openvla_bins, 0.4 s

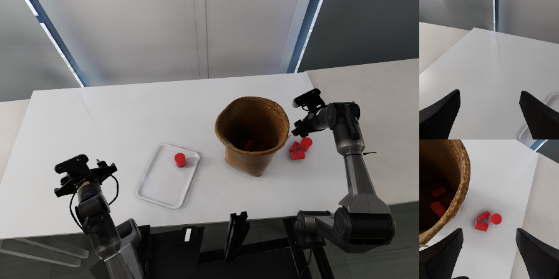R 330 -56 840, 5 3 100, 88 -48 -2, 73. L -376 88 770, -47 -34 81, 86 -40 33, 79. Camera 972, -2 -53 -85

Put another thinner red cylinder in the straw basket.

145 145 154 109 133 144 187 128 128 128 128 128 128 204
